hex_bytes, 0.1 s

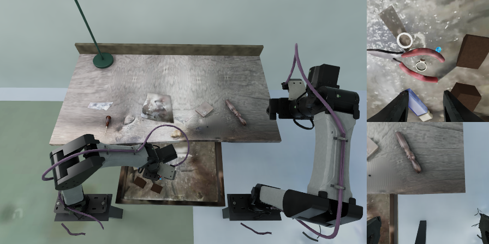R 358 579 357, 1 89 45, 100 -1 0, 90. L -111 898 222, -1 100 4, -24 4 -97, 33. Camera 877, 2 88 47, 100 -2 0

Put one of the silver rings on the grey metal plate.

8008008008008008000008767B58297FD807789A42
